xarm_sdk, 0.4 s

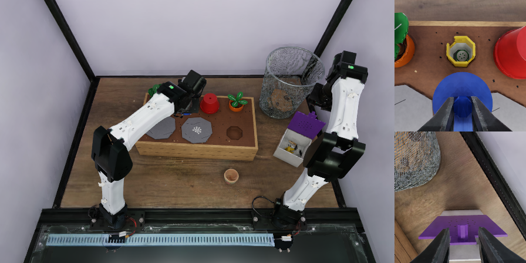R 364 -457 246, 29 -18 -94, -54 -84 0, 25. L 398 47 208, 56 -2 -83, -4 -100 0, 15. Camera -177 4 938, 53 0 -85, -1 -100 0
right.set_servo_cartesian([363.8, -456.6, 246.0, -179.7, -19.9, -32.5])
right.set_gripper_position(223)
left.set_servo_cartesian([397.8, 46.8, 208.0, -180.0, -34.2, -2.5])
left.set_gripper_position(132)

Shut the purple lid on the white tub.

right.set_servo_cartesian([363.8, -455.7, 237.1, -180.2, -16.9, -31.4])
right.set_gripper_position(217)
left.set_gripper_position(0)
